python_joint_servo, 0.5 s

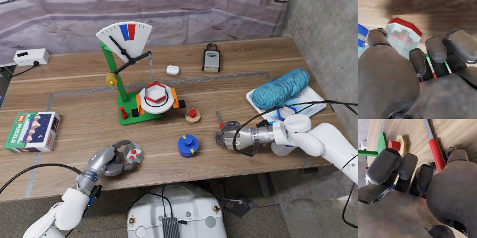R joints -61 -67 -18 -103 -131 22 -43, 458 -242 13, 77 6 -64, 8 -100 0, 35, tips -46 -142 236, -44 -188 237, -14 -136 142, 7 -136 145, 23 -142 130. L joints 85 50 15 -111 14 -6 11, 400 135 28, 17 -73 -66, 97 22 0, 59, tips -43 130 233, -43 205 234, -12 139 144, 10 141 147, 28 145 133. Camera 98 -4 788, 50 -7 -86, -13 -99 0
right.servo_j([-1.064, -1.170, -0.306, -1.799, -2.279, 0.392, -0.753])
right.gripper.move(0.035)
right.move_thumb(-0.046, -0.142, 0.236)
right.move_index(-0.044, -0.188, 0.237)
right.move_middle(-0.014, -0.136, 0.142)
right.move_ring(0.007, -0.136, 0.145)
right.move_little(0.023, -0.142, 0.130)
left.servo_j([1.481, 0.874, 0.260, -1.943, 0.249, -0.104, 0.196])
left.gripper.move(0.059)
left.move_thumb(-0.043, 0.130, 0.233)
left.move_index(-0.043, 0.205, 0.234)
left.move_middle(-0.012, 0.139, 0.144)
left.move_ring(0.010, 0.141, 0.147)
left.move_little(0.028, 0.145, 0.133)

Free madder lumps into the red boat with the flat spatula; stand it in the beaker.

right.servo_j([-1.069, -1.171, -0.306, -1.802, -2.281, 0.386, -0.746])
right.gripper.move(0.029)
right.move_thumb(-0.045, -0.144, 0.236)
right.move_index(-0.043, -0.186, 0.237)
left.gripper.move(0.016)
